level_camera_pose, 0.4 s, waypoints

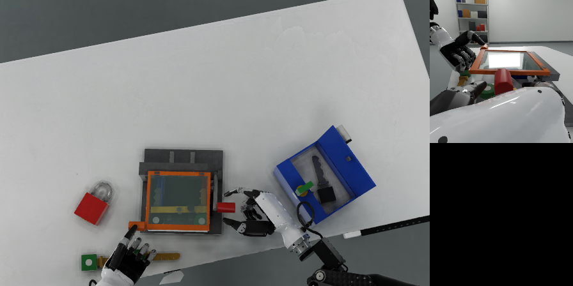R 25 1187 160, -99 9 5, 5 -3 100, 47, tips -18 111 203, -18 180 219, -32 110 174, -53 115 167, -72 125 156. L -174 1185 122, 25 -28 93, 6 96 27, 20, tips 30 115 189, 33 172 200, 39 126 148, 60 131 142, 81 134 135. Camera 1276, 0 97 25, 100 0 0
R506797290401509505505497600047t500500500i500500500m500500500r500500500l500500500 L457796281525472593506596527020t500500500i500500500m500500500r500500500l500500500

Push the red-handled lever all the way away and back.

R514796290401509505505497600053t500501500 L457790281525472593506596527000t500499500
